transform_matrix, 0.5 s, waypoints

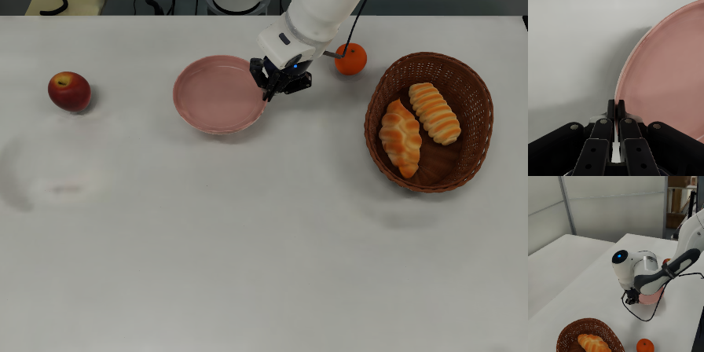R 500 117 74, 0 -30 -95, 0 -95 30, 5. Camera 997 120 751, -42 0 -91, -6 100 3
matrix: 1.000 -0.004 -0.004 0.500 -0.004 -0.954 -0.299 0.117 -0.002 0.299 -0.954 0.074; gripper: 0.005

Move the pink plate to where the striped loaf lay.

matrix: 1.000 -0.001 -0.003 0.640 -0.001 -0.946 -0.323 0.098 -0.003 0.323 -0.946 0.063; gripper: 0.000
